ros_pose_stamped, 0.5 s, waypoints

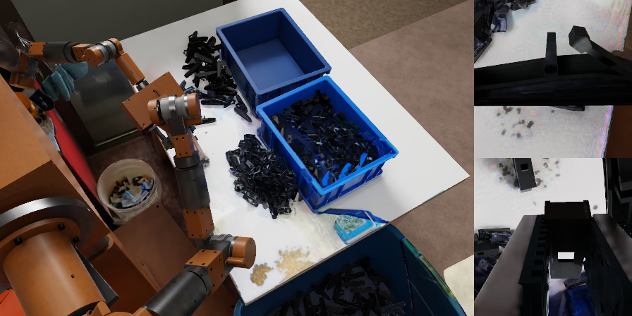R 364 49 158, 32 24 -92, 11 95 29, 13. L 364 104 118, 9 -80 -60, -99 -12 1, 76. Camera 113 -465 988, 32 40 -86, 78 -63 0
right_pose: {position: {x: 0.3636, y: 0.0490, z: 0.1577}, orientation: {x: 0.080, y: 0.975, z: 0.138, w: 0.153}}
right_gripper: {position: 0.0133}
left_pose: {position: {x: 0.3641, y: 0.1044, z: 0.1175}, orientation: {x: 0.671, y: -0.591, z: 0.334, w: 0.300}}
left_gripper: {position: 0.0756}

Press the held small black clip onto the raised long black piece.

right_pose: {position: {x: 0.3550, y: 0.0696, z: 0.1745}, orientation: {x: -0.038, y: 0.969, z: 0.156, w: 0.186}}
right_gripper: {position: 0.0067}
left_pose: {position: {x: 0.3643, y: 0.1048, z: 0.1173}, orientation: {x: 0.670, y: -0.591, z: 0.334, w: 0.299}}
left_gripper: {position: 0.0599}
